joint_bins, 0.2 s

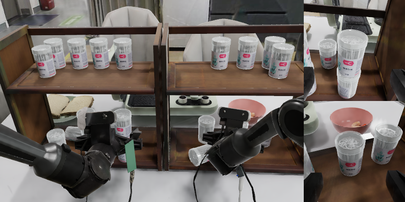R joints 33 105 -45 76 -52 -39, 409 -206 103, 85 -33 -41, -35 -94 3, 71. L joints -58 86 -32 -71 -54 36, 324 118 174, 96 -4 -27, -2 -100 5, 83. Camera -249 -31 604, 86 8 -50, 7 -100 -3

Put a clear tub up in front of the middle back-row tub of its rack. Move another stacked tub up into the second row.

123 133 120 127 132 128 217 132 136 123 134 132 125 255
